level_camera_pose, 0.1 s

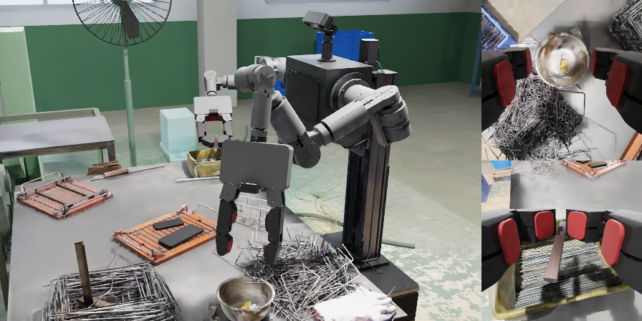R -112 731 2194, 8 54 -83, -100 1 -9, 2. L 17 677 1164, -10 95 -29, -93 2 38, 106. Camera 859, 0 34 94, 100 0 0
R472683798508554417400501491002 L504669541490595471407502538106

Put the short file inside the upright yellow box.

R473684799509555417401501490000
